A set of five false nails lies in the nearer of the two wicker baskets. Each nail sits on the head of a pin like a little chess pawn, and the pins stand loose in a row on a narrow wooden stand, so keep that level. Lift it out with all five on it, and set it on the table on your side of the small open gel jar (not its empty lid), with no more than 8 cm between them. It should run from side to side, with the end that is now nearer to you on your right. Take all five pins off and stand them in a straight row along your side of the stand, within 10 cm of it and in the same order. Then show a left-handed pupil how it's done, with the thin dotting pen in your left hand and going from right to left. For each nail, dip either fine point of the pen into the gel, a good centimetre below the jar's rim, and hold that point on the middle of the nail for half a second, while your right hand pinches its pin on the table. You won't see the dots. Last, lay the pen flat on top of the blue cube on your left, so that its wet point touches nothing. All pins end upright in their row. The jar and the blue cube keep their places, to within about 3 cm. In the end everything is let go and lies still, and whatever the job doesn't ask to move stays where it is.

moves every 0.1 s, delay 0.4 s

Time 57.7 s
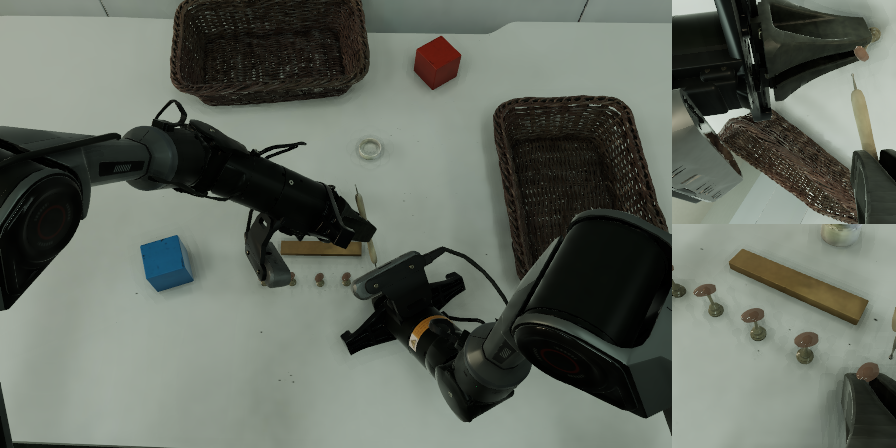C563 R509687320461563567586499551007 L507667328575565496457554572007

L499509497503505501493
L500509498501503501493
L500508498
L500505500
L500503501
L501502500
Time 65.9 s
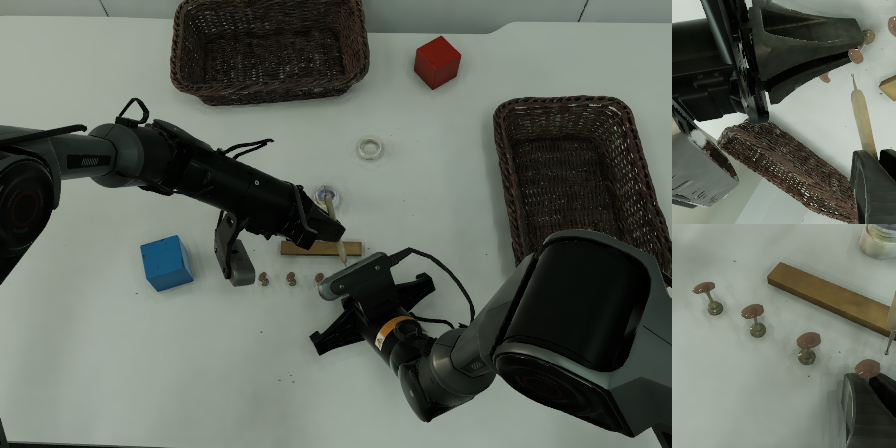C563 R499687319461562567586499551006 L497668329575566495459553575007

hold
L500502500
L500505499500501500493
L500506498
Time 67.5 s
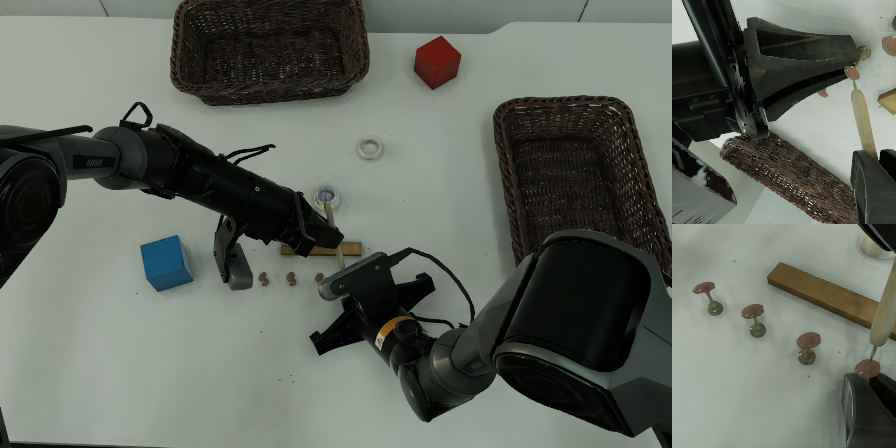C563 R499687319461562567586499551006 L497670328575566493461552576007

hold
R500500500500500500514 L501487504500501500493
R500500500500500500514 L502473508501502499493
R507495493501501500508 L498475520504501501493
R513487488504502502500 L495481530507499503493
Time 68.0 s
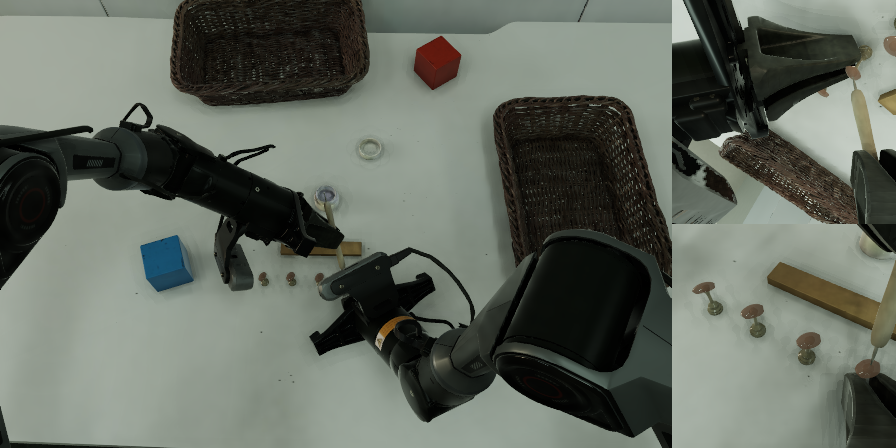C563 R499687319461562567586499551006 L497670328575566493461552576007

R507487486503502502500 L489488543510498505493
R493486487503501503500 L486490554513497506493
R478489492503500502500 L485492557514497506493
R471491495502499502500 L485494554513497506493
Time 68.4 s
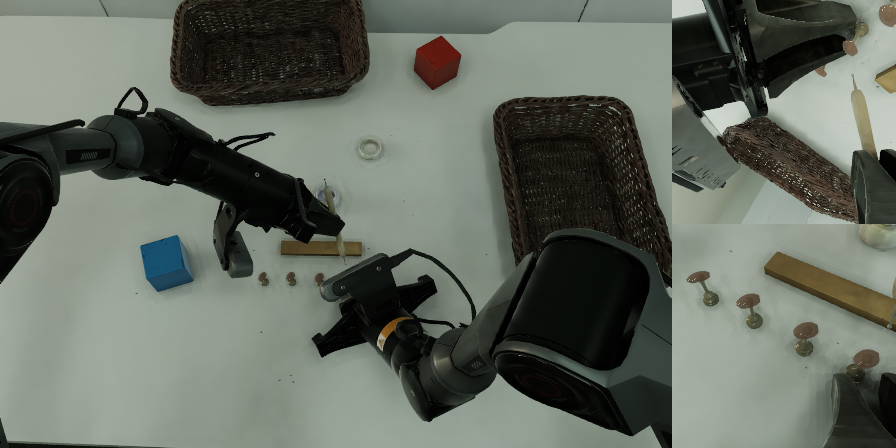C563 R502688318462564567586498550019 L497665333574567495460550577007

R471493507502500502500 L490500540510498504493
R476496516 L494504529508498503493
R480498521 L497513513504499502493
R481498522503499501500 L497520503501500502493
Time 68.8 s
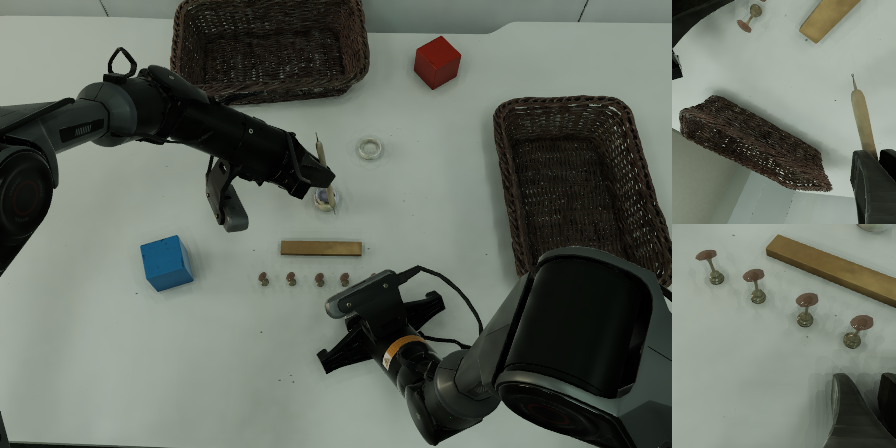C563 R500687314463564567587498549019 L493663350571570507455537582007

R485496514503498501500 L502520498
R488494505503498502500 L505519496500501500493
R491495500502498501500 L502511500
R492494500502499501500 L499504503501500500493
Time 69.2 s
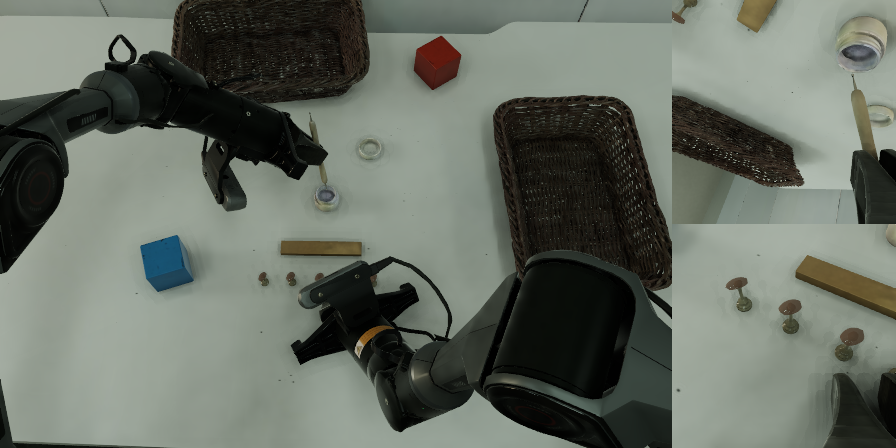C563 R494688318463565567587499549019 L491667356569572512453532582007

R493495501 L499499503
R494495501 L499498503
R495494501 L500498503
R495494501502499502500 L500497503
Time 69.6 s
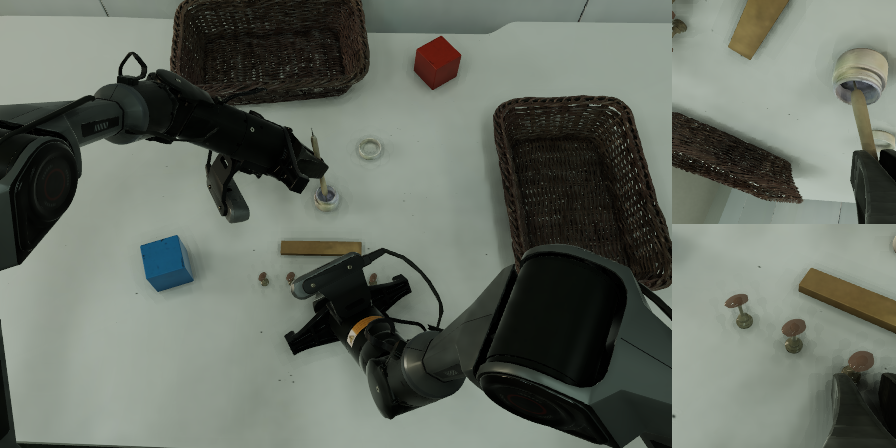C563 R492688319462564567587499550019 L491672354568572511453532582007

R495495501 L500497502
R496495501 L500497503
R496495501 L500498502
R497496501 L500498502
R498497501 L500498502
R499498501 L500498502
L500498501
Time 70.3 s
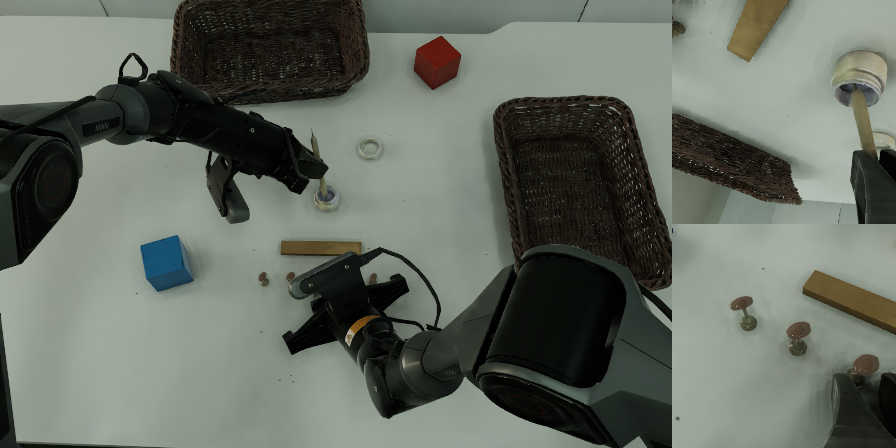C563 R491688319462564567586499550019 L491672355568572511453532582007

L500498501
L500498501
hold
hold
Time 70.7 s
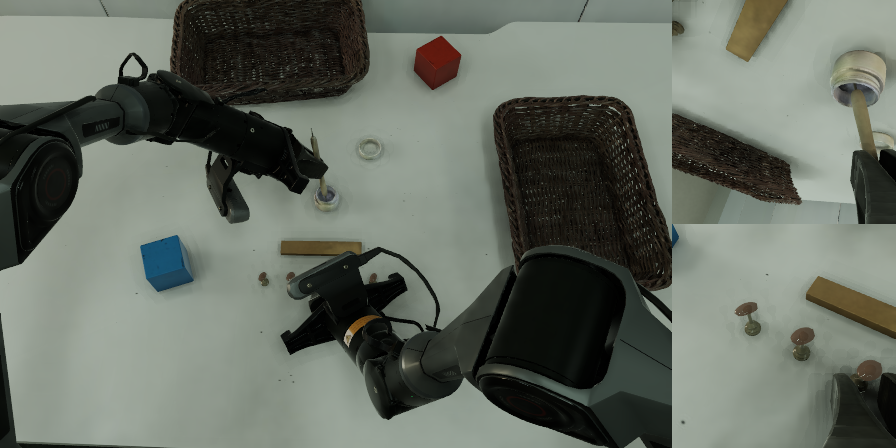C563 R491687320461563567586499551019 L491672355568572511453532582007

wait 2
R500500500500500500487 L501484501501501499493
R500500500500500500487 L502469502502502499493
R500500500500500500494 L500469496499502499493
L498477487496502500493
R500498502502501500500 L497490476492501498493
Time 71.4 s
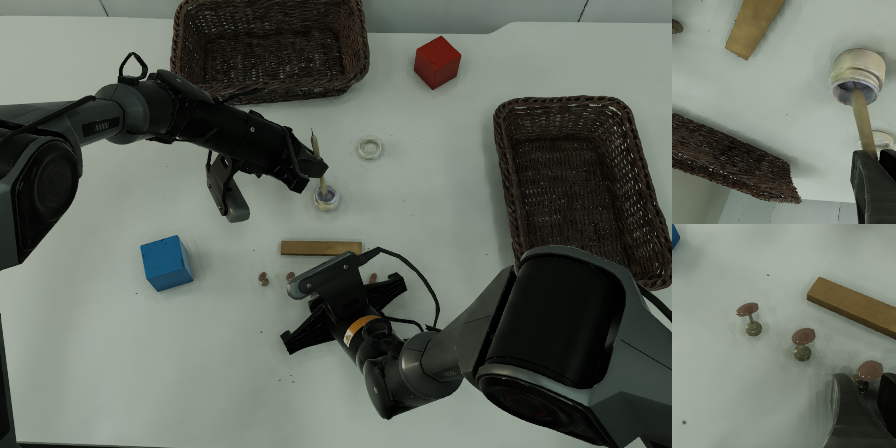C563 R491687319461563567586499551012 L491672355568572512453531582007

R500497504503501501500 L497498467490501497493
R500499501501500500500 L496505453486501495493
R500503498499500499500 L496507444484501493493
R501505497 L496507442484501492493
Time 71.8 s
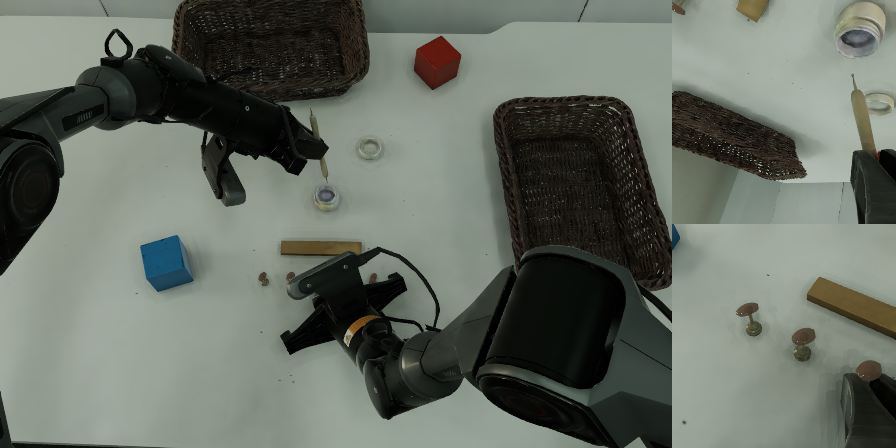C563 R491687320461563567586499551007 L491661355570571512454531583007

R501505497 L496506446485501493493
R500505497 L499512459489501496493
R500505497 L501518470493501498493
R501505497 L500514484496500499493
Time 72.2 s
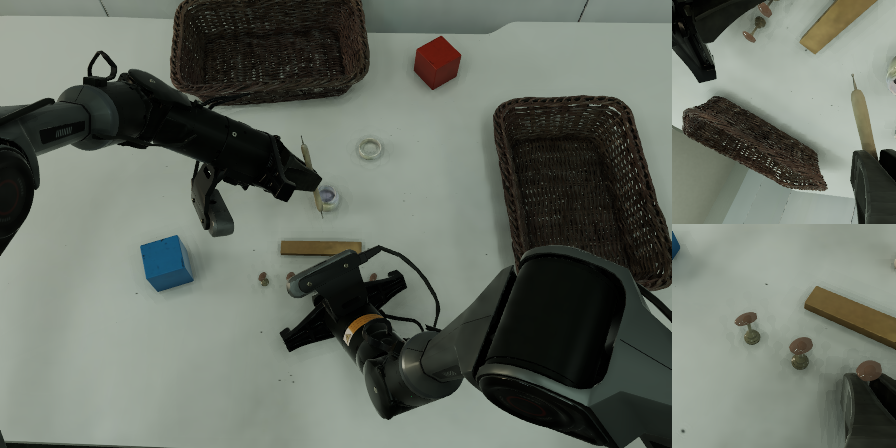C563 R491686320461561569586499550007 L489663339573568501456546577007

R501504497 L497510493497499500493
R501503498 L497508496497499500493
R501503498 L498507495497499500493
R500502499 L499507495497499500493
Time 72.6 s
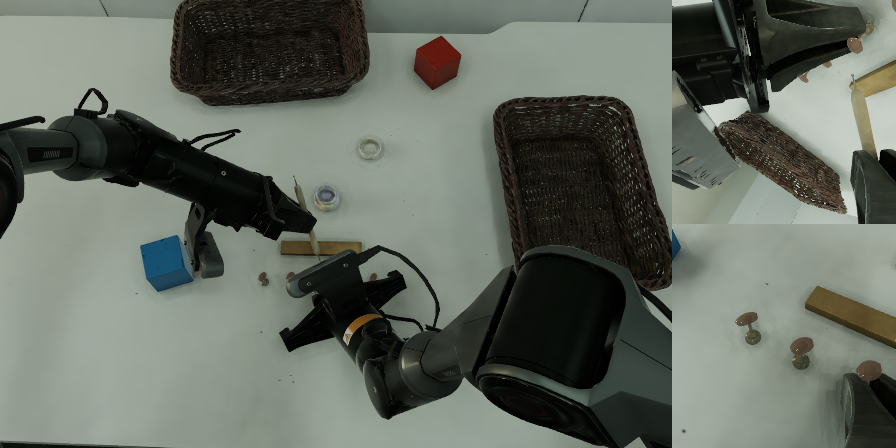C563 R490686320461561568586499550007 L489666330576565496458553574007

L499507494497500500493
L499507494497500500493
L499507494497500501493
L499505495
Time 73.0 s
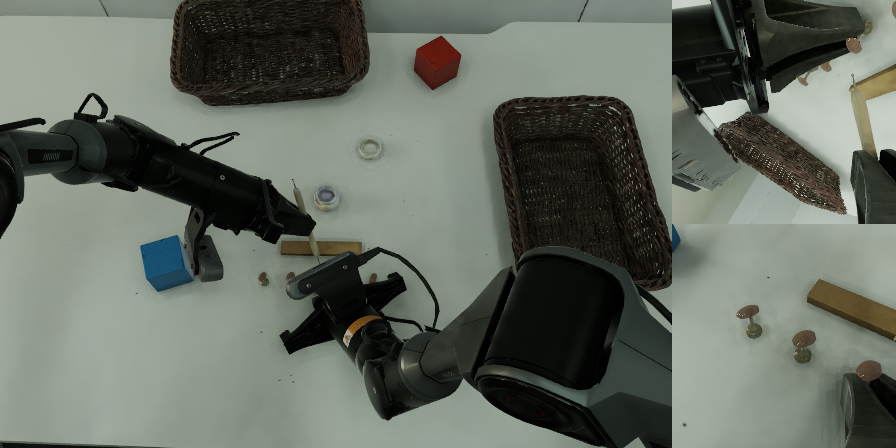C563 R491687320461562568586499551007 L488666330576565497458553574007

L500503497
L500502498
L500502498
hold
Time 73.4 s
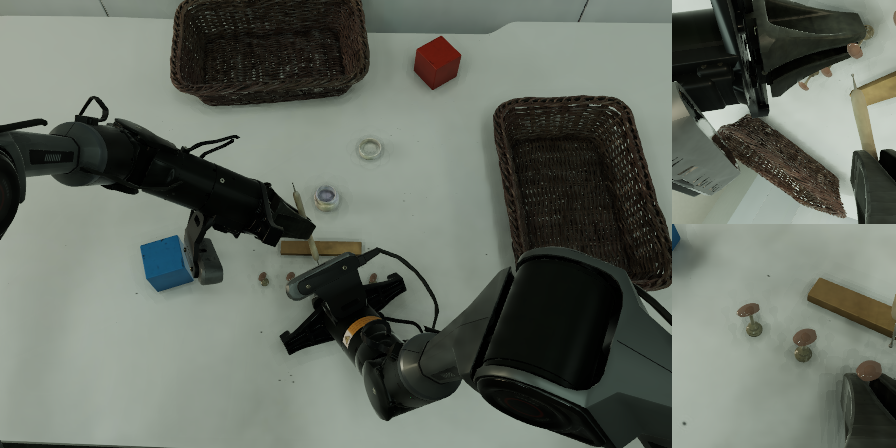C563 R491687320461562568586499551007 L488667329576565496458554573007

hold
hold
hold
L500502500
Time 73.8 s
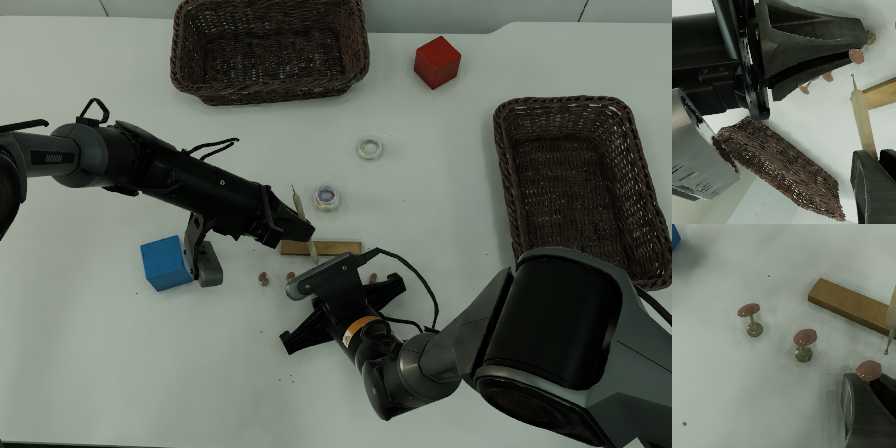C563 R490687320461562568586499551007 L488667329576565496457554572007

L500504499501502500493
L500506498
L500506498502503500493
L500505498
L500504499500502500493
L500503499
hold
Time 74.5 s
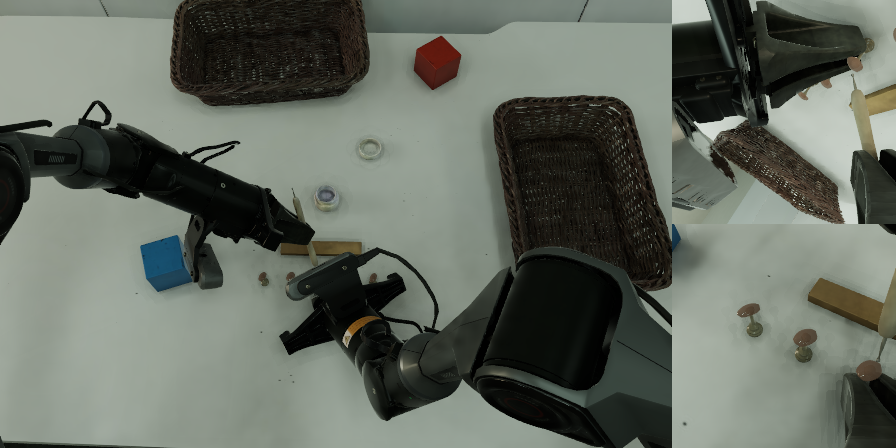C563 R490687320461562568586499551007 L488669328575566495458554573007

hold
hold
hold
hold
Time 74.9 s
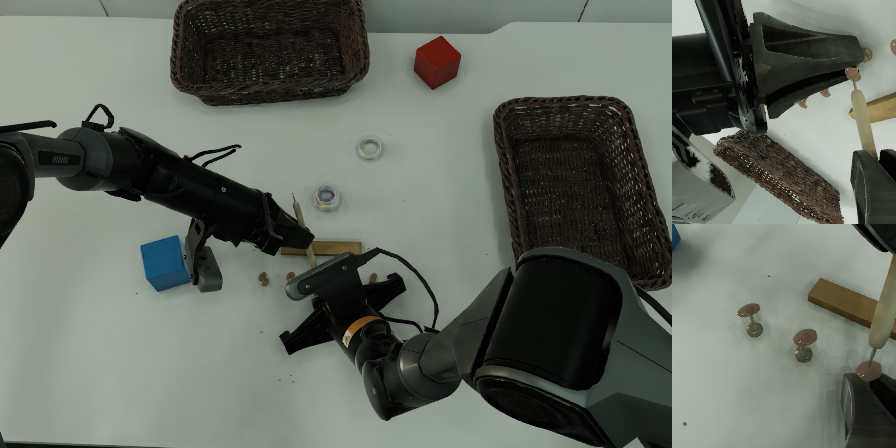C563 R490687320461562568586499551007 L488670327575566494459554573007

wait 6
R500500500499500500513 L501486504502501499493
R500500500499500500513 L502473508502502499493
R509496493500501500508 L504475518505501501493
R516491488502503501500 L507481527507500503493
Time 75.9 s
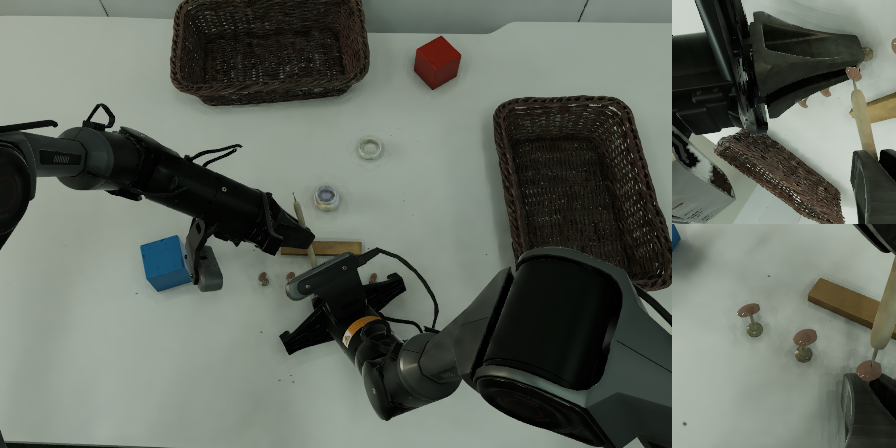C563 R490687320461562568586499551007 L488670328575565493459555573007

R509490485502502501500 L508487541510498504493
R497489486501501502500 L509489553513497505493
R485493491 L508492555514496506493
R478497495500500500500 L506493553513496506493
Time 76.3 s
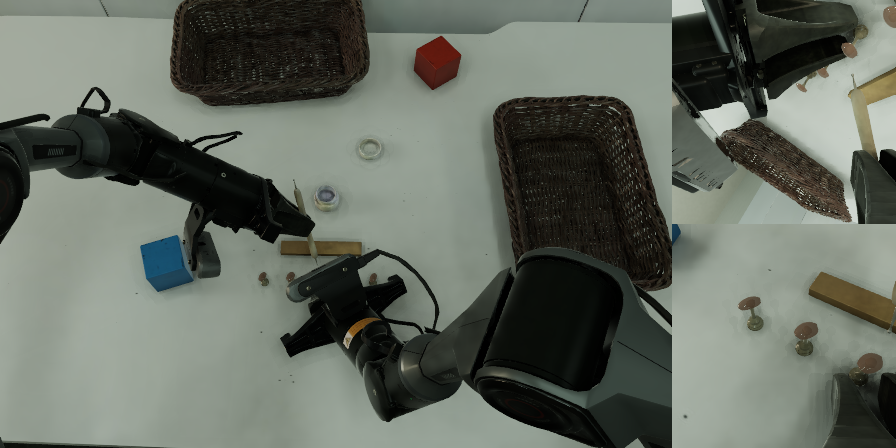C563 R492688317462564567586498551019 L489665332574567495460551576007

R478499507500501500500 L506498539510497504493
R483503516 L506503528507497501493
R487505521 L504513512503498500493
R488505522500499499500 L503519502501498500493
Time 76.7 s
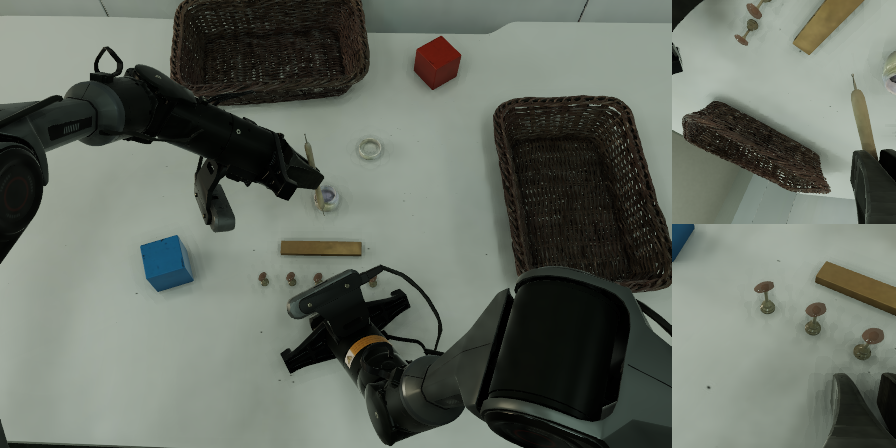C563 R489685314461562568587499550019 L491663349570571506456536582007

R492503514 L503519499
R494502504 L503517499
R497501500 L501510502
L498503504500497499493
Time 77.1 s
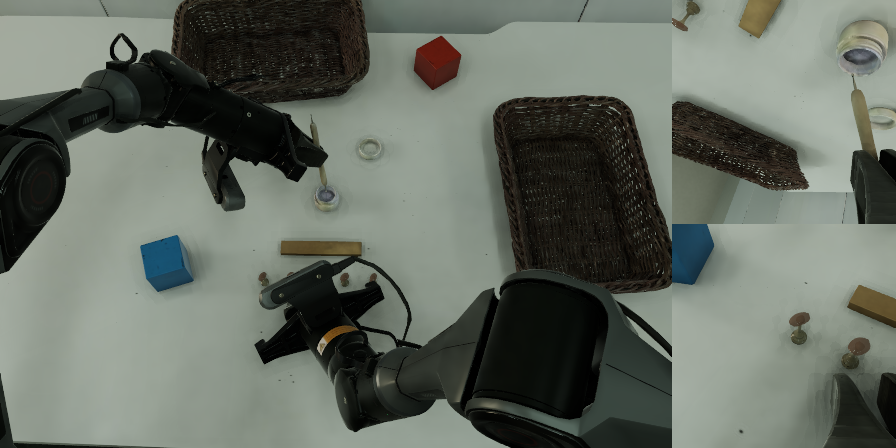C563 R482686318461563568587499550019 L491667355568572510455531584007

L498499504500497499493
L499497504500497499493
L499497504500497499493
L499497504500497499493
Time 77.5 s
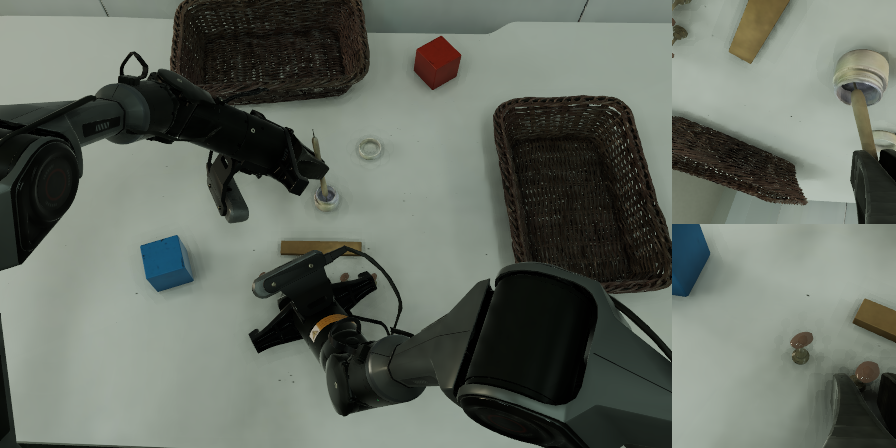C563 R481687320462563568586499550019 L491673354568572510455531584007

L499497504500497499493
L500497504500497499493
L500497503
L500498502
L500498501
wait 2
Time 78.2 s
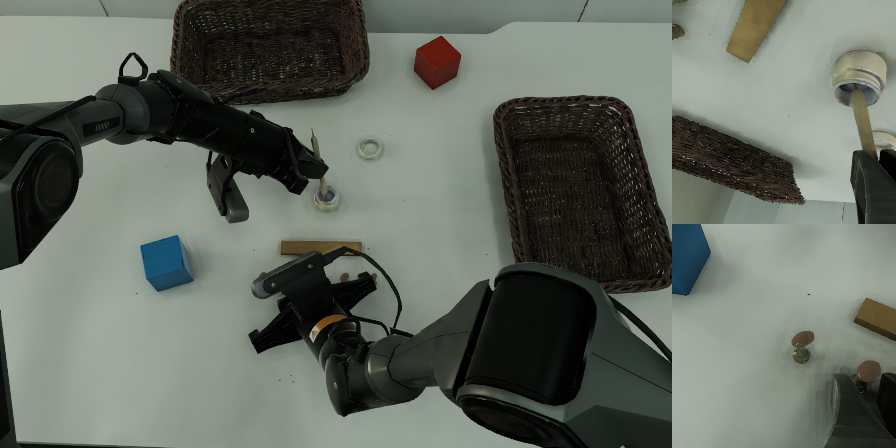C563 R481687320462563568586499550019 L491672355569572511454531583007

hold
hold
hold
R500500500500500501487 L501483501501501500493
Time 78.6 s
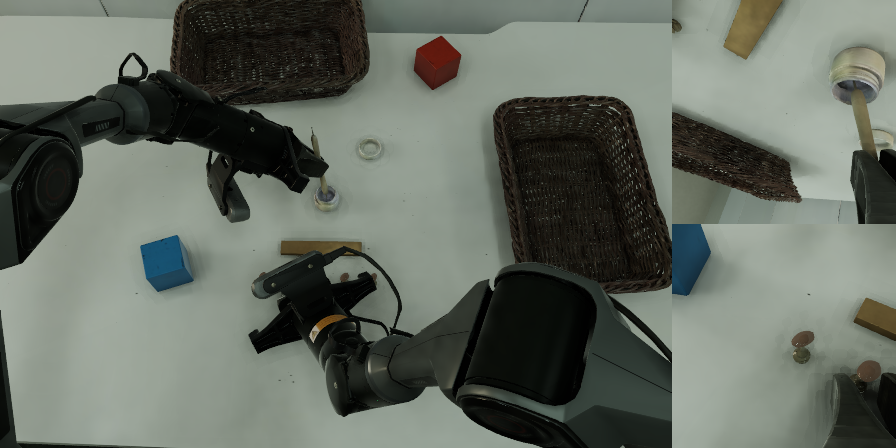C563 R481687320462563568586499550019 L491672355569572511453532582007

R500500500500500501487 L501468502502502500493
R500500500500500501494 L499468496500502500493
L497475489497503500493
R500498502501500501500 L492488478494503498493
R501497504503500501500 L488497469491503496493
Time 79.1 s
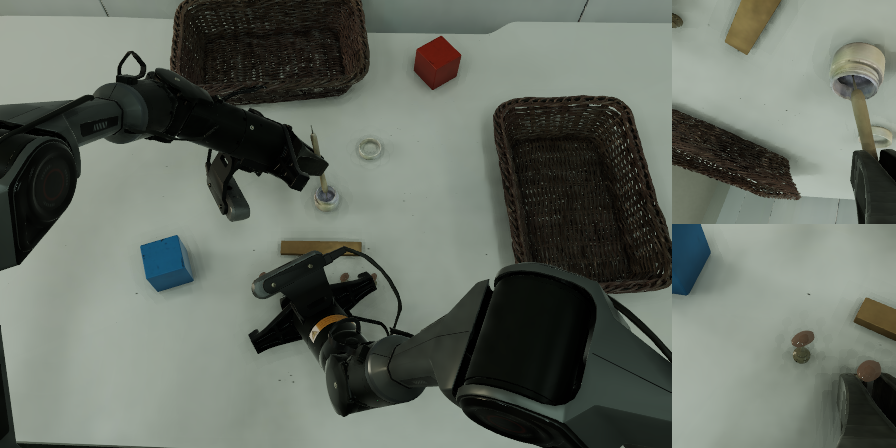C563 R481687320462563568586499550007 L491669356569572513452531582007

R501499502501500500500 L482503455488503494493
R502501500 L479504447486503493493
R502502500 L479504447487503493493
R502502500 L481503450488503493493
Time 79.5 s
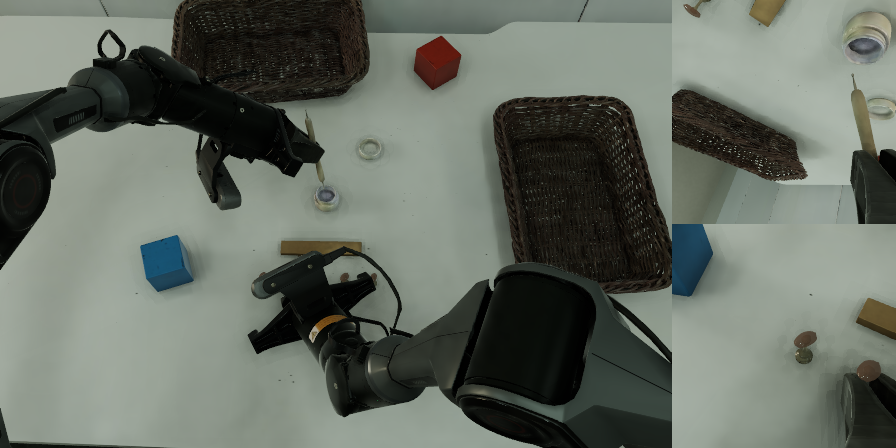C563 R481687320461562568586499551007 L489662351570571509453536581007

R502501500 L487509464492502495493
L492516476495501498493
L497512488
L500508494
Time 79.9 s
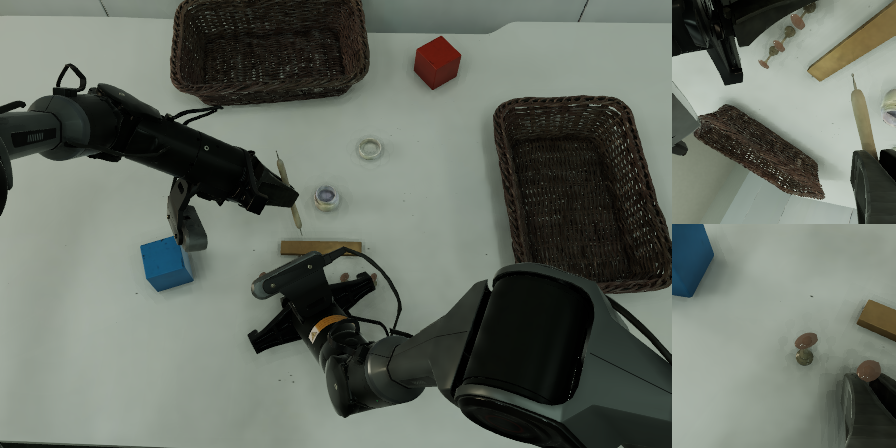C563 R481687320461562568586499551007 L481664335574567498456551574007

L500505497
L500505497
L500505497
L501505497
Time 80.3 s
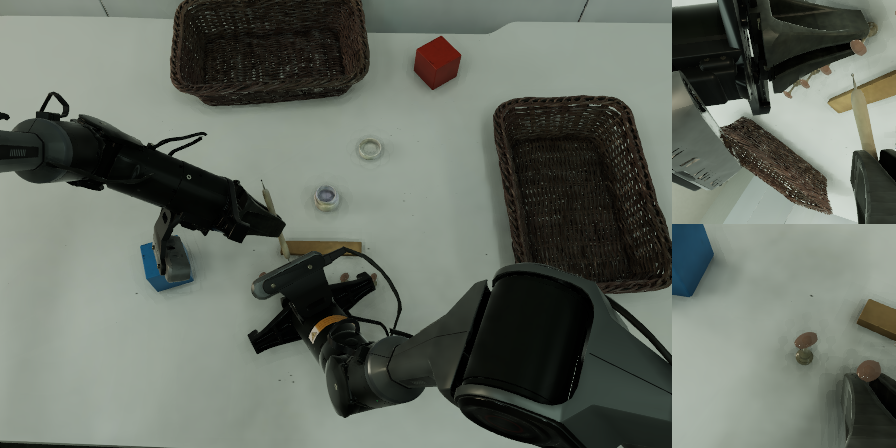C563 R481687320461562568586499551007 L479666330575566496457554572007

L501504498
L501502498
hold
hold
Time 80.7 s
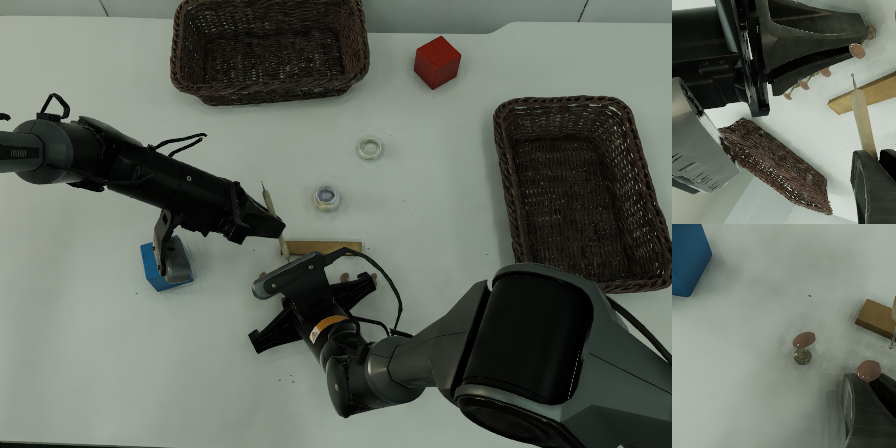C563 R481687320461562568586499550007 L479667329575566496457554572007

hold
L500502499501501500493
L500504498502503500493
L499506498502503500493
L499507498502504500493
L499506498
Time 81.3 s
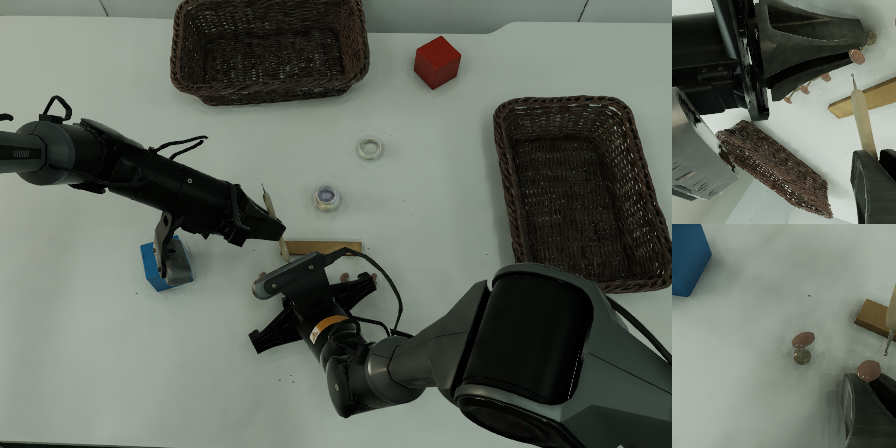C563 R481687320461562568586499550007 L479667329575566495458554572007

L500505498
L500502499
hold
hold
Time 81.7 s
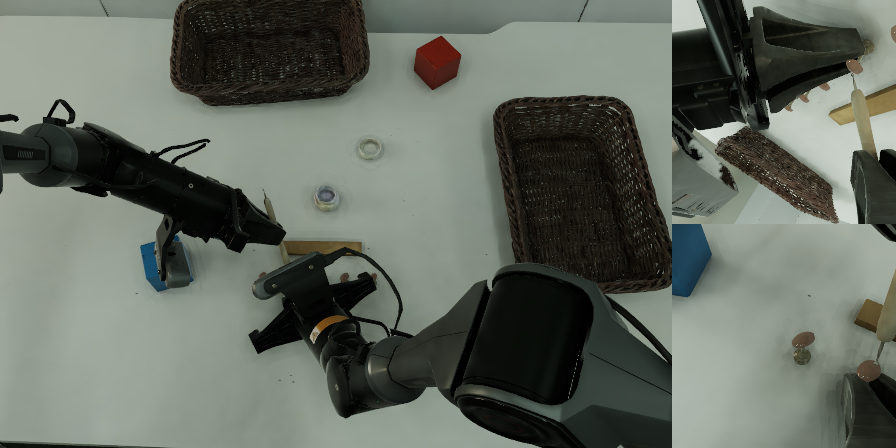C563 R481687320461562568586499550007 L479670328575565493460553575007

hold
hold
hold
hold
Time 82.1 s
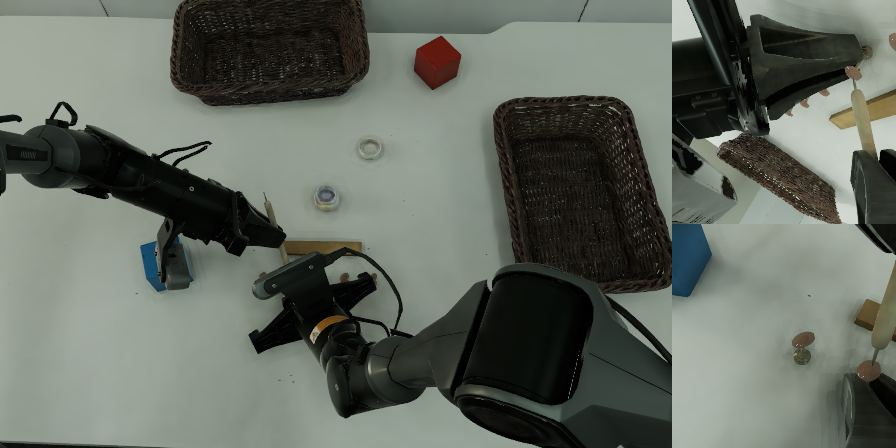C563 R481687320461562568586499550007 L479670328575565493461553576007

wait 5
R500500500499500500513 L503488501499501499493
R500500500499500500513 L507475501
R508497493500501500509 L510477514501500501493
R515492488501503500500 L513482526505499503493
R506487487502502501500 L519488540510499504493
R493483490503501503500 L523491551513498505493
R480488493501500503500 L525493554513498506493
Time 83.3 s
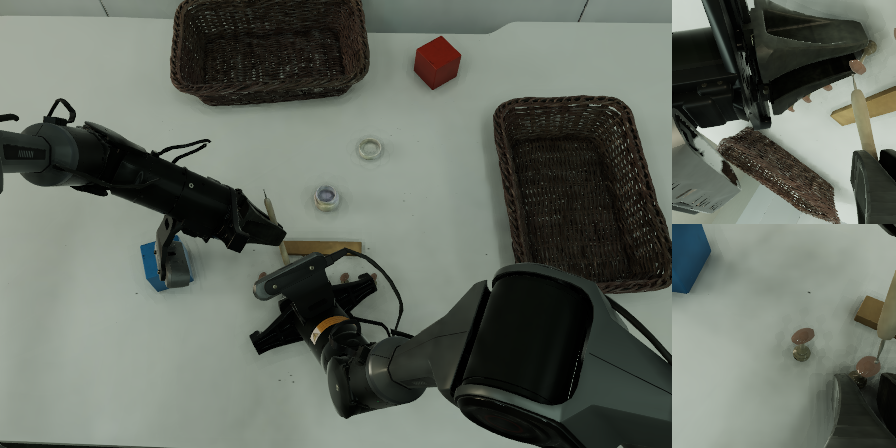C563 R482688319462563567586498551019 L480667329575565493460554574007

R473495494500500501500 L524494552513497506493
R473497506 L519498540510497504493
R478501516499501500500 L515503529508498503493
R483502522 L508513514504499502493
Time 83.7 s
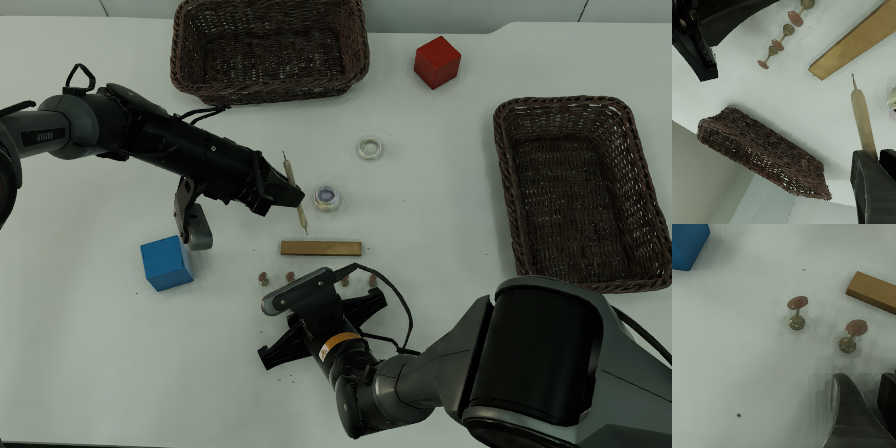C563 R484687314463563568587498550019 L487664344572569503457542580007

R485501525 L504519503501500501493
R487499515501500501500 L502520499
R488497505501498502500 L502518499
R492497501 L500509504502500501493
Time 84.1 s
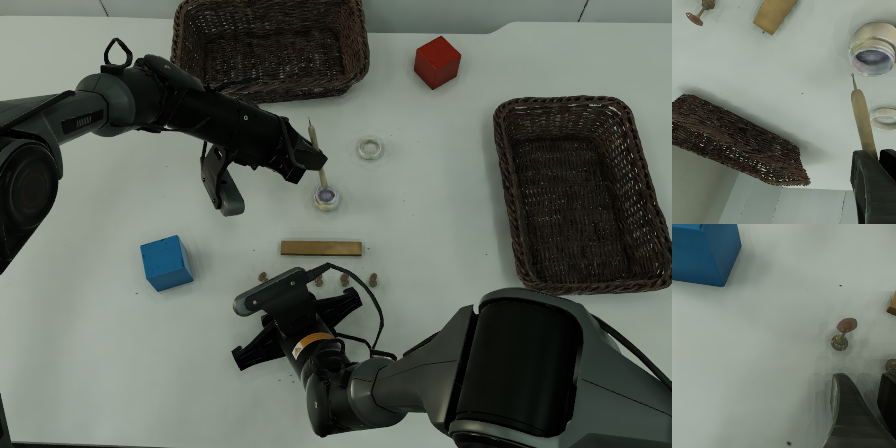C563 R476687316462563567587499550019 L492666354569571510453534582007

R493496500 L497500510503500501493
R494496501 L497496509503500501493
R494496501 L498495508
R494496501 L499496505
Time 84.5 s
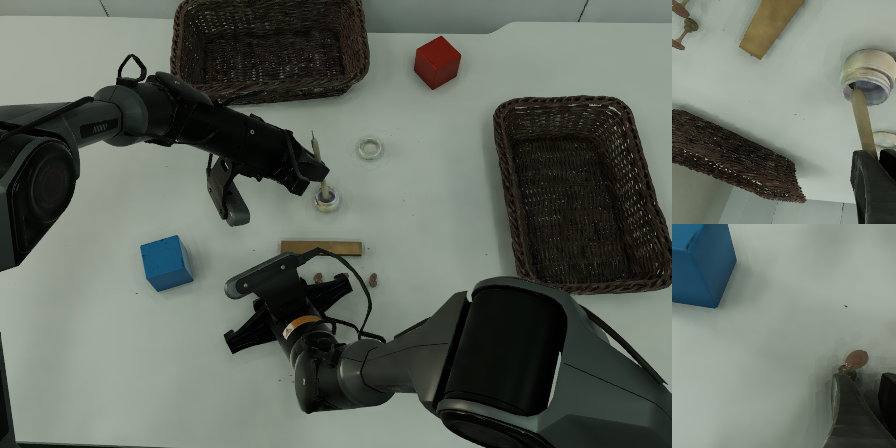C563 R474688319462563568587498550019 L492673353569572510453534582007

R494496501 L499497505
R495497501 L499497505
R496498500 L499496505
R498499500 L499497504
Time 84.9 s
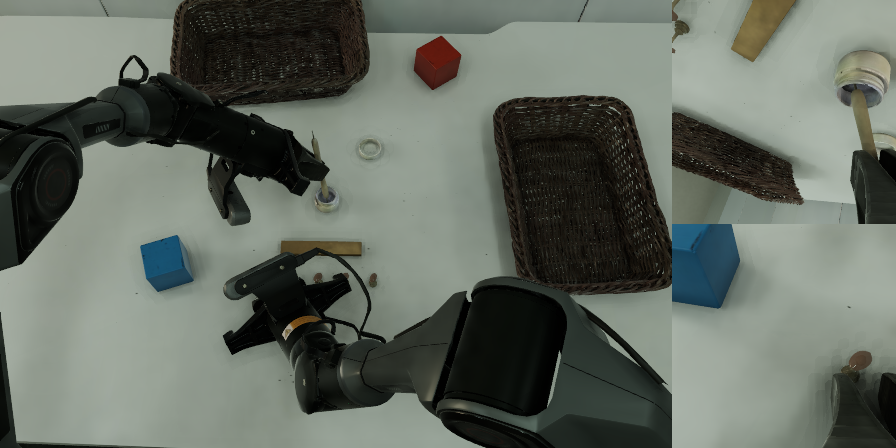C563 R473688319462563568586499550019 L492673354569572511453533582007

L499498502
hold
hold
hold
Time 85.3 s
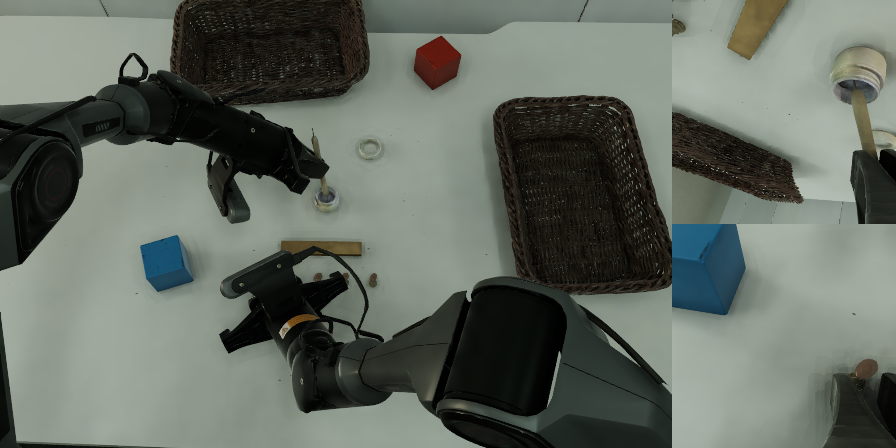C563 R472687320461562568586499551019 L491672355568572511453532583007

R500500500500500500486 L501484499500500499493
R500500500500500500486 L502469498499500498493
R500500500500500500495 L498469492497500498493
L494474485495501498493
L485487474492501496493
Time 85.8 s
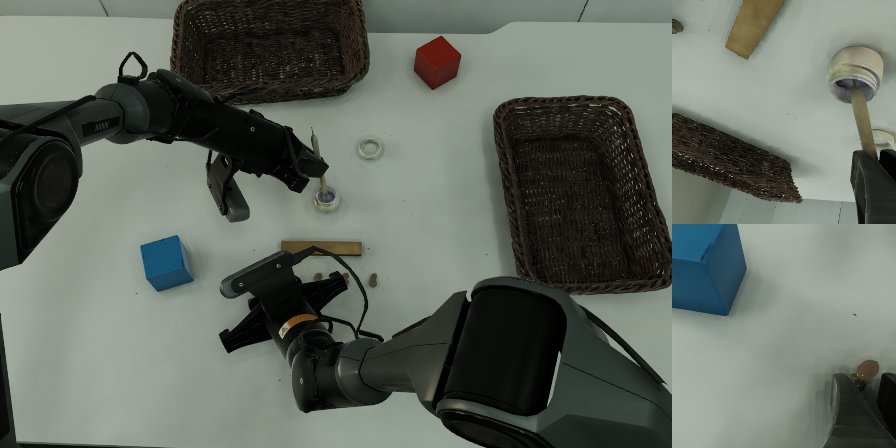C563 R472687320461562568586499551011 L491672355568572511453532582007

R500501500 L478496465490501494493
L468501455488502493493
L463501449487502492493
L463501449487502492493
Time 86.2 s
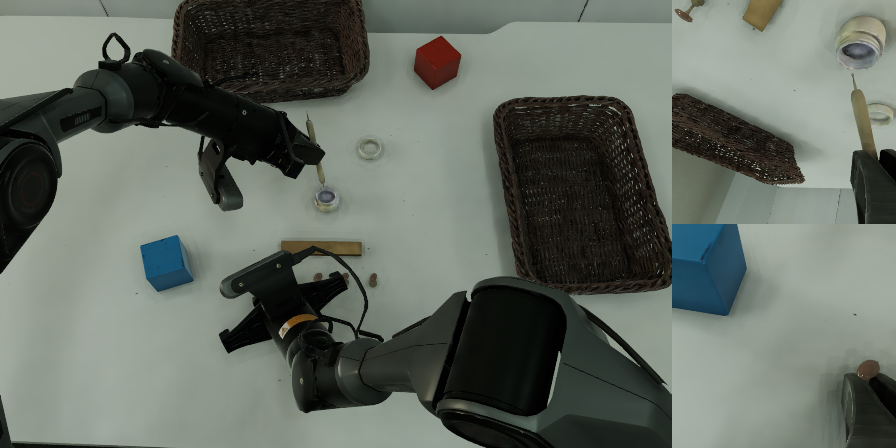C563 R472687320461562567586499551007 L489663353569571510453535581007

L466501450488503493493
L478507463491501495493
L488513474495500497493
L495510487499501499493
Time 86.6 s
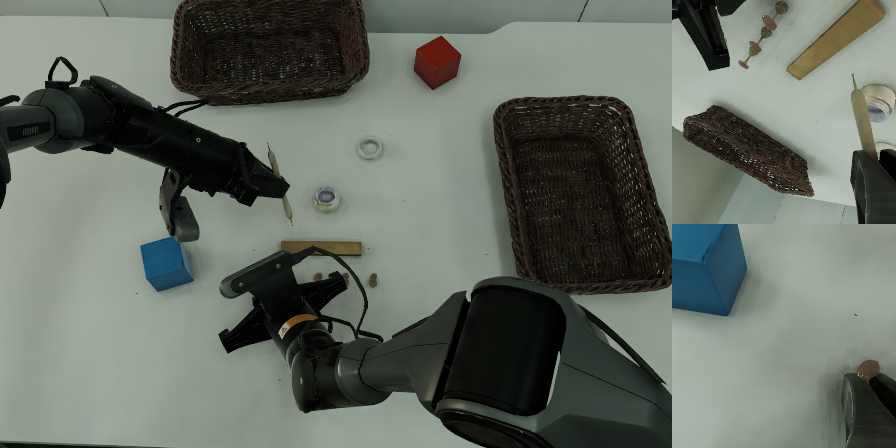C563 R472687320460562567586500551007 L476664338573568500455549575007

L499505496
hold
hold
hold
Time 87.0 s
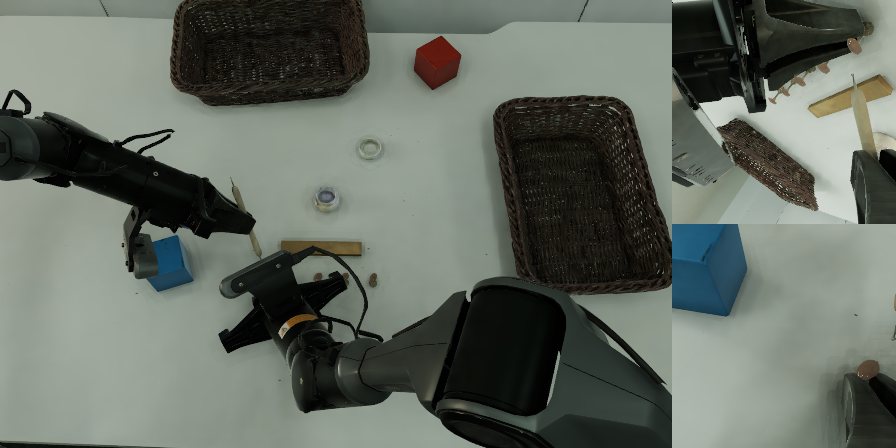C563 R472687320460562567586500551007 L470667330575566495457555572007

hold
hold
hold
hold
hold
